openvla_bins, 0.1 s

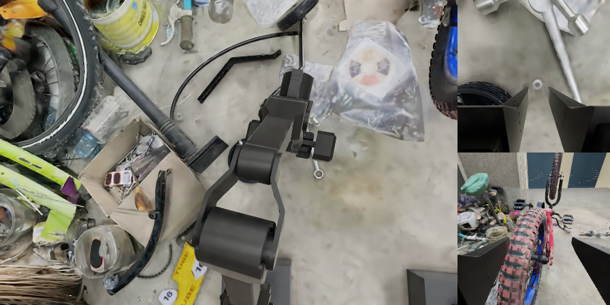R 329 -140 152, 8 -92 38, 98 -1 -22, 86. L 148 -12 717, 23 19 95, 94 19 -27, 25. Camera 743, -23 -19 -95

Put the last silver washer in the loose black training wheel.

128 128 128 128 128 128 254 128 129 131 128 128 128 76
